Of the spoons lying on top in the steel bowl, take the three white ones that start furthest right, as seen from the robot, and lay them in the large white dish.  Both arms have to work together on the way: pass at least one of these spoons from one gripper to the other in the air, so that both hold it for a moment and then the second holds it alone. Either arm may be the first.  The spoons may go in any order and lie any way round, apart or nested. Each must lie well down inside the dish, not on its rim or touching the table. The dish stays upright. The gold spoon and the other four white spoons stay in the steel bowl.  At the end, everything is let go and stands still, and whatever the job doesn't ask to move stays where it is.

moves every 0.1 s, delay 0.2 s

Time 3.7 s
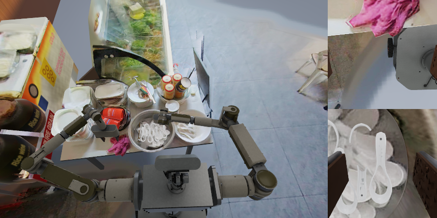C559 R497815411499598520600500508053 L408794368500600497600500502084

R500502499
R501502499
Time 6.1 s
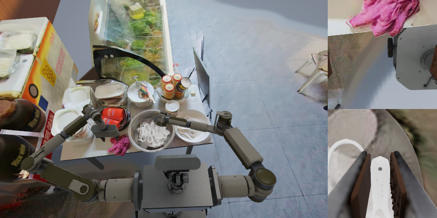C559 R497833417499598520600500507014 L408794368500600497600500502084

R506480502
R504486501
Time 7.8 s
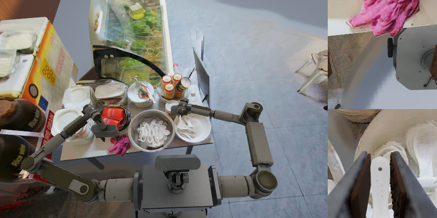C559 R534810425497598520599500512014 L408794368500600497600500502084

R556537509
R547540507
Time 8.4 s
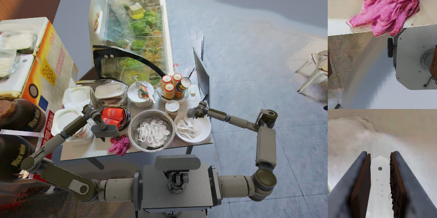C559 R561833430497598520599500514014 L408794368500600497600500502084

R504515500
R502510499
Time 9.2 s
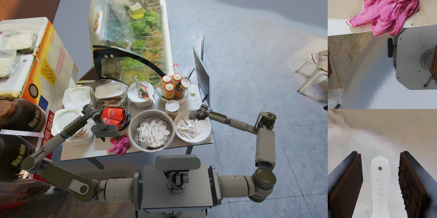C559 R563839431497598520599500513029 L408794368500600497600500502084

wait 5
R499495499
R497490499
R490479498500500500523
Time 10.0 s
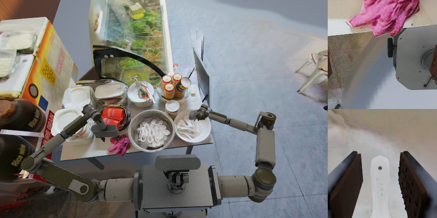C559 R563839431497598520599500513029 L408794368500600497600500502084

R483471496500500500523
R468465493500500500507
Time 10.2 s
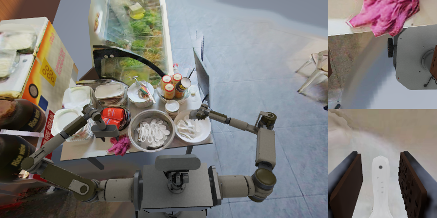C559 R562835430498598520599500513045 L408794368500600497600500502084

R457463490
R448467488
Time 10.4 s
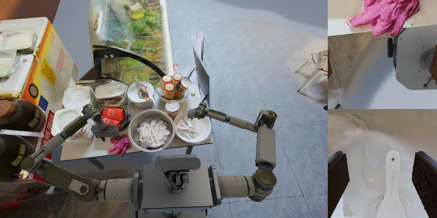C559 R557828429498598520599500512052 L408794368500600497600500502084

R445472487500501500500
R441477486
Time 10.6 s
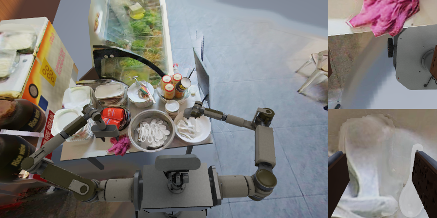C559 R546821426498598520599500513052 L408794368500600497600500502084

R440481486501501500500
R439486484501502500500
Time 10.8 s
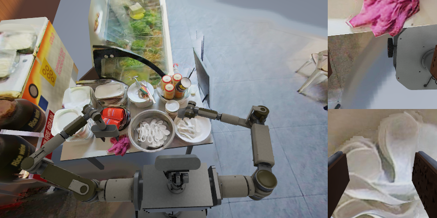C559 R534816422498598520599500512052 L408794368500600497600500502084

R438489483500502500500
R437495483
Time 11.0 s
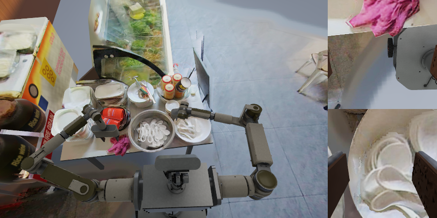C559 R522813418498598520600500510052 L408794368500600497600500502084

R438499483500501500500
R446506484
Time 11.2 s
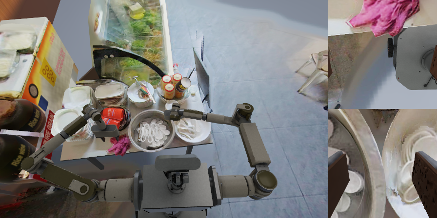C559 R509811415499598520600500508052 L408794368500600497600500502084

R454511487
R471512491
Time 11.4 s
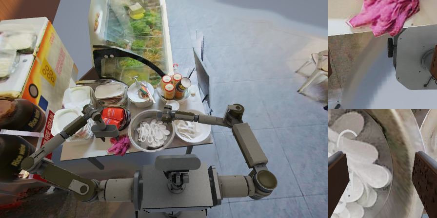C559 R498812411499598520600500508052 L408794368500600497600500502084

R483510493
R493506497
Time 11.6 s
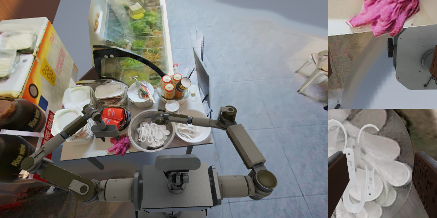C559 R491815409499598520600500508052 L408794368500600497600500502084

R497502499
hold
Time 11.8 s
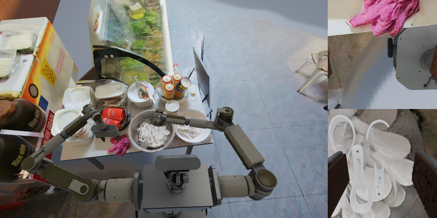C559 R490816409499598520600499508052 L408794368500600497600500502084

hold
hold
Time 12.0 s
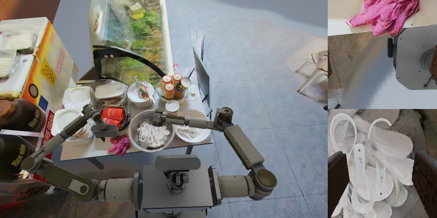C559 R490816409499598520600499507052 L408794368500600497600500502084

R500503494500501500475
R501506488500501500475
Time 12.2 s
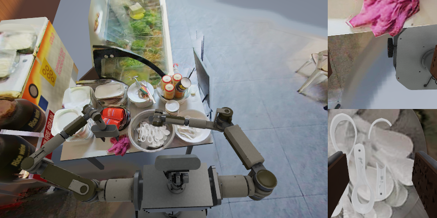C559 R490816409499598520600499507052 L408794368500600497600500502084

R501516476500500501490
R501524468
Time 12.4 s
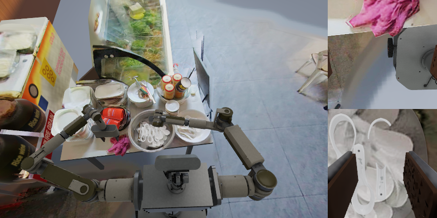C559 R489818407499598520600500506030 L408794368500600497600500502084

R500528473
R500528483
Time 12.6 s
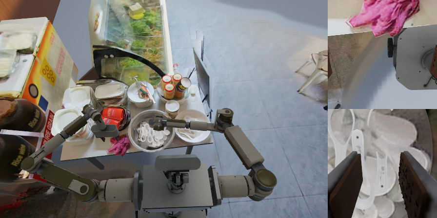C559 R490822400498598521600500506029 L408794368500600497600500502084

R501523491
R501518496
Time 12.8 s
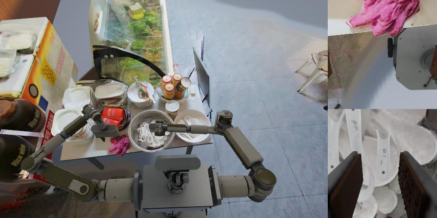C559 R490828397499598520600500507029 L408794368500600497600500502084

R500512500
R500509499
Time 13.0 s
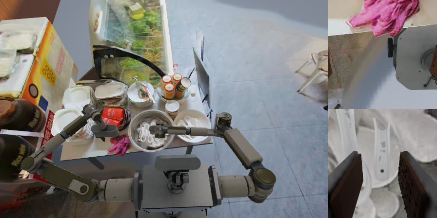C559 R490831396498598520600501507029 L408794368500600497600500502084

R501504500499501500472
R500501500499500500472
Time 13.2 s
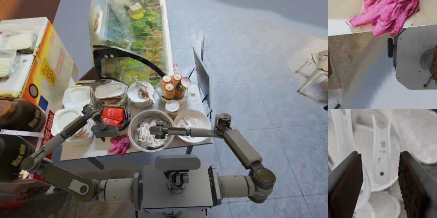C559 R490833396498598520600500506029 L408794368500600497600500502084

R500500501500500500487
R500500500500500500487
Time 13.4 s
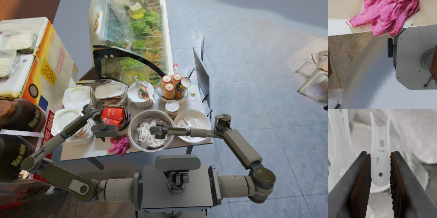C559 R490834396498598519600500506015 L408794368500600497600500502084

R500500500500500500487
R501496500
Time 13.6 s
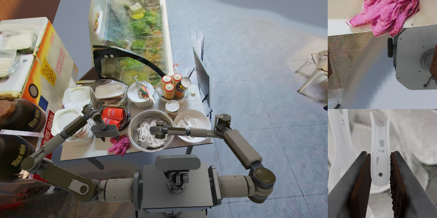C559 R490834396498598519600500506015 L408794368500600497600500502084

R504492500
R506484500
R507478501
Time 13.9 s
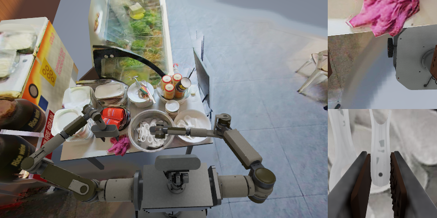C559 R491832396498598519600500506015 L408794368500600497600500502084

R505480502
R503486502
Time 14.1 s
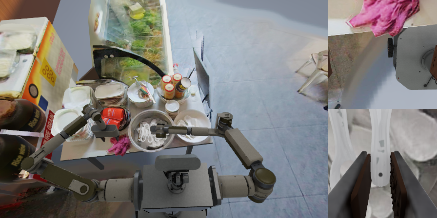C559 R492828396498598519600500506015 L408794368500600497600500502084

R502493501
R501498501
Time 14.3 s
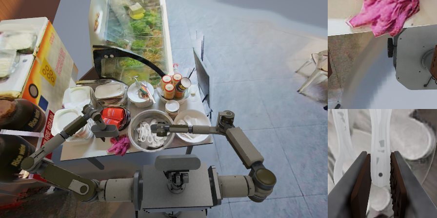C559 R493825396498598519600500506015 L408794368500600497600500502084

hold
hold
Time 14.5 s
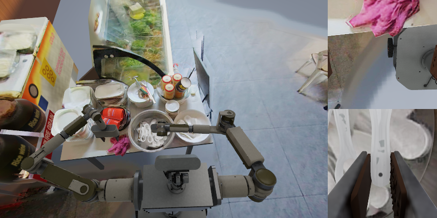C559 R493824396498598520600500506015 L408794368500600497600500502084

hold
R501493500 L504500502500500500467
R502487500 L509500505500500500467
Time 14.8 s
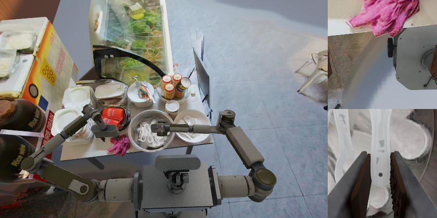C559 R493824396498598520600500506015 L408794368500600497600500502084

R511474502 L519502510499500500486
R520463504 L527504514
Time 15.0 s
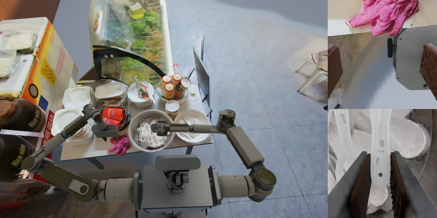C559 R493822396498598519600500506015 L409794369500600497600500502055

R539468509501498500490 L538507519
R554476510501497500490 L545509522498500500500
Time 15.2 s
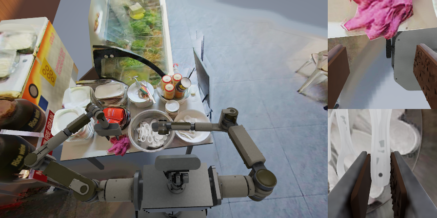C559 R497815396498598519600501506015 L415795372500600496600500502053

R563494512501498499490 L548512523
R564506512501498499490 L549514524497500500500
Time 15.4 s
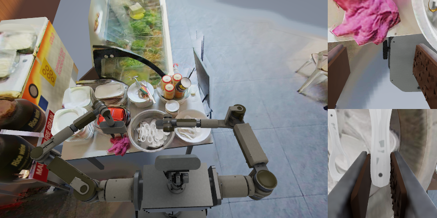C559 R508810398498598519600501509015 L424796377500600495600500503053

R563518510500498500490 L549515524497500500500
R562524510500498500490 L549516523497500500500
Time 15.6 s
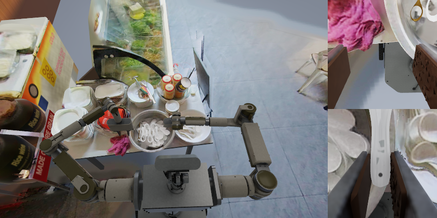C559 R524811402498598520599500511015 L436800384501600493600500504053

R559531508 L549517522497500501500
R557536507 L549517523497500501500
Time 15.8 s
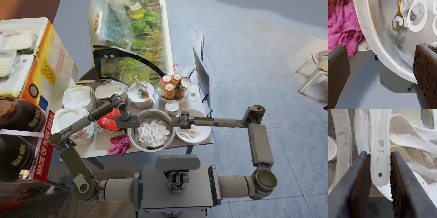C559 R533815404497598521599500513015 L443802388501600491600500504053

R548537506 L549518523
R539535505 L548519523498500500500
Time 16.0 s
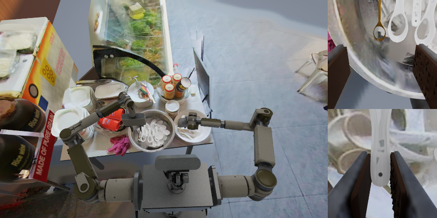C559 R545822406497598521599500513015 L453806394500599489600500505053

R526529502 L547519521497500500500
R518525501 L546520521
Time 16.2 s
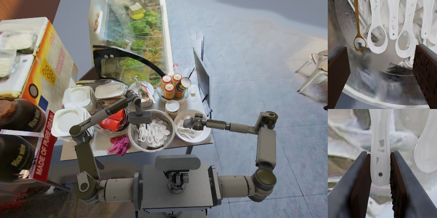C559 R552829407497598521599500513015 L462810399500599488600501505053

R510518501 L539517518
R506514500 L533515514499500500500
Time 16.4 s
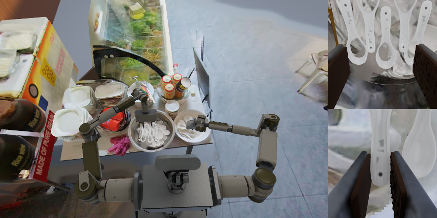C559 R555834407497598520599500514015 L472814404500599486600501505053

R502509499 L522510509
R502507499 L514506504
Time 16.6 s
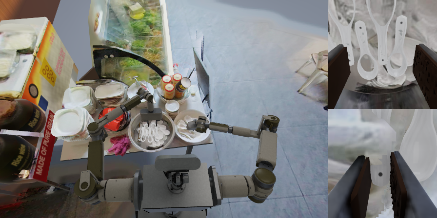C559 R557837407497598520599500513015 L478817408500599486600501505053

R501503500500499500515 L506503502
R501501500500499500515 L502501501
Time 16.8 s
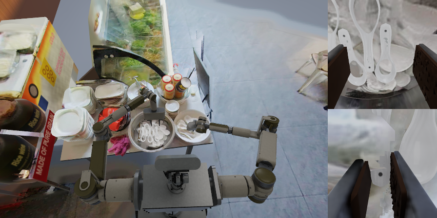C559 R557838407497598520599500513015 L481818409500599486600501505053

R500500500500500500507
hold
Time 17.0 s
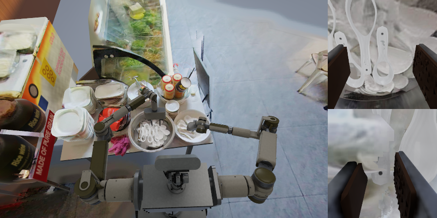C559 R557839407497598520599500514029 L482819409500599486600501505053

hold
hold
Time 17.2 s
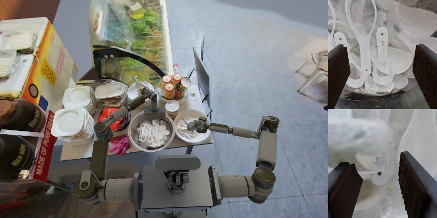C559 R557839407497598520599500514029 L482819409500599486600501505053

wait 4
R499494500 L500507499500499500474
R498488500 L500515498500499500474
R493475499500501500526 L500524498500499500490
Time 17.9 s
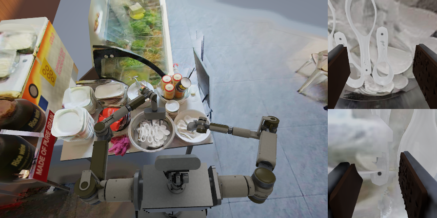C559 R558837408497598520599500514029 L482821409500599486600500505033

R487465497500502500526 L501530498
R482462497499518504508 L501526498
